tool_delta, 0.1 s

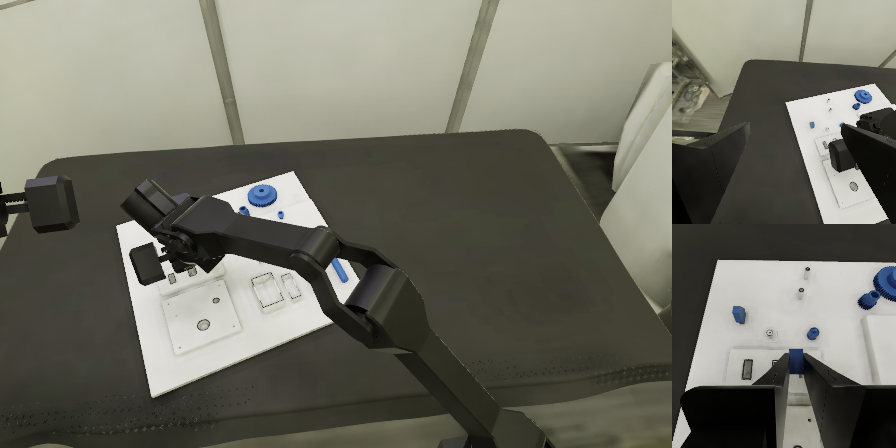R -251 644 509, -27 79 55, 90 0 44, 10. L -404 429 411, -12 65 75, 99 -1 17, 86. Camera 707, 0 75 66, 100 0 0

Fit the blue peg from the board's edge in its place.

R498496500499501501495
